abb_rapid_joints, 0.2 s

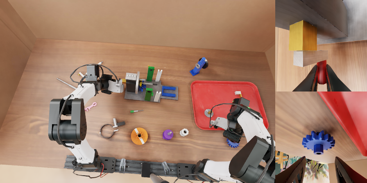R joints -26 92 51 -54 32 -80, 174 -434 68, -29 -45 -84, 82 -57 2, 47. L joints 4 109 61 -11 34 97, 431 193 60, 49 -52 -70, -81 2 -58, 14. Camera 36 57 868, 40 1 -92, 7 -100 2
T_ROB_R: MoveAbsJ [-25.7,91.6,51.0,-53.9,32.3,-79.8], vmax, fine, tool0;
T_ROB_R: g_MoveTo 46.9;
T_ROB_L: MoveAbsJ [4.1,108.6,60.7,-10.5,33.6,97.0], vmax, fine, tool0;
T_ROB_L: g_MoveTo 14.1;

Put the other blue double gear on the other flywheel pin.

T_ROB_R: MoveAbsJ [-27.6,90.1,47.7,-49.4,30.0,-86.3], vmax, fine, tool0;
T_ROB_R: g_MoveTo 47.9;
T_ROB_L: g_MoveTo 9.8;
